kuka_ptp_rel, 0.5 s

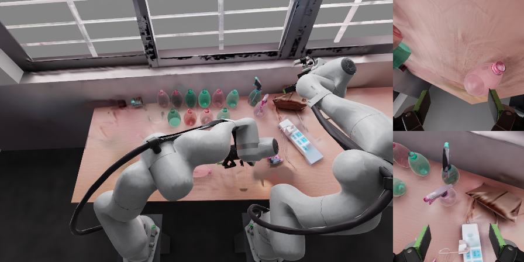R joints -97 25 82 -117 -9 142 -38, 634 -474 318, 44 20 -87, 41 -91 0, 88. L joints -51 32 -13 -102 35 95 -8, 353 -85 127, 21 66 -72, -89 -18 -42, 87. Camera -107 8 1219, 49 1 -87, -1 -100 -2

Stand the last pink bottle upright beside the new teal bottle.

R: GRIP(87.5)
L: PTP_REL {A1 4.14, A2 0.41, A3 -2.19, A4 -5.85, A5 -2.58, A6 5.50, A7 14.21}
L: GRIP(87.3)
